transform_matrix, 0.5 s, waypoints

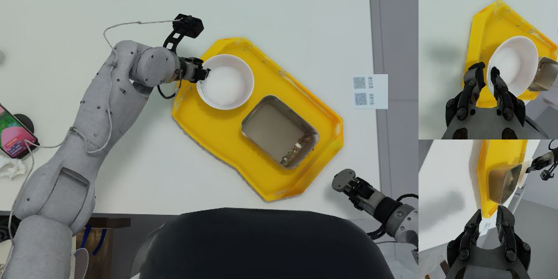R 272 -288 83, 54 62 -57, 37 43 82, 33. L 544 45 64, 24 -51 -82, -40 -83 40, 12. Camera 185 20 1040, 19 0 -98, 3 -100 0
right matrix: -0.754 0.374 0.540 0.272 0.657 0.434 0.616 -0.288 -0.004 0.820 -0.573 0.083; gripper: 0.033
left matrix: 0.883 -0.402 0.243 0.544 -0.235 -0.825 -0.514 0.045 0.407 0.397 -0.823 0.064; gripper: 0.012

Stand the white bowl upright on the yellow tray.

right matrix: -0.754 0.374 0.540 0.272 0.657 0.436 0.616 -0.288 -0.005 0.819 -0.574 0.083; gripper: 0.034
left matrix: 0.884 -0.402 0.240 0.549 -0.236 -0.825 -0.514 0.061 0.405 0.397 -0.824 0.113; gripper: 0.036
